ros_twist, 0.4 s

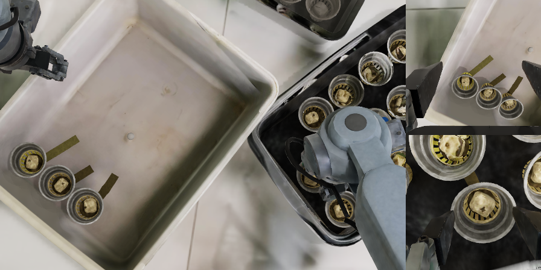R 397 -222 62, -1 0 -100, -76 -65 1, 57. L 348 243 215, 4 1 -100, 25 -97 0, 77. Camera 191 -98 1189, 17 7 -98, 39 -92 0

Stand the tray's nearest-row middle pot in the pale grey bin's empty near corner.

right_twist: {linear: {x: -0.017, y: 0.021, z: 0.234}, angular: {x: -0.02, y: -0.01, z: 0.50}}
right_gripper: {position: 0.046}
left_twist: {linear: {x: 0.000, y: 0.000, z: 0.000}, angular: {x: 0.00, y: 0.00, z: 0.00}}
left_gripper: {position: 0.076}
